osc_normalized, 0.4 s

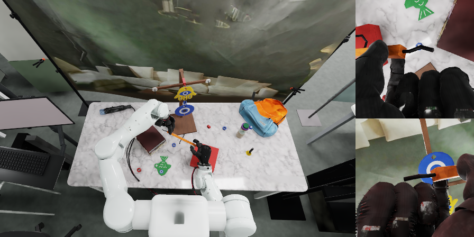R 408 -79 208, 61 73 -31, -76 43 -49, 23, tips -22 -149 181, -17 -171 174, -14 -128 91, -2 -131 77, 6 -133 70. L 457 55 255, -77 -31 -56, 56 10 -82, 10, tips -25 155 191, -10 159 185, -29 126 96, -17 127 82, -2 122 75. Camera -26 -5 1291, 49 2 -87, 1 -100 -1

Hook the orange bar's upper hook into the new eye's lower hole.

[-0.093, -0.095, 0.046, 0.000, 0.000, 0.000, 0.45, 0.000, 0.000, 0.000, 0.000, 0.000, 0.000, 0.000, 0.000, 0.000, 0.000, 0.000, 0.000, 0.000, 0.000, 0.000, 0.011, -0.002, -0.005, -0.013, -0.026, 0.012, 1.00, 0.000, 0.000, 0.000, 0.000, 0.000, 0.000, 0.000, 0.000, 0.000, 0.000, 0.000, 0.000, 0.000, 0.000, 0.000]
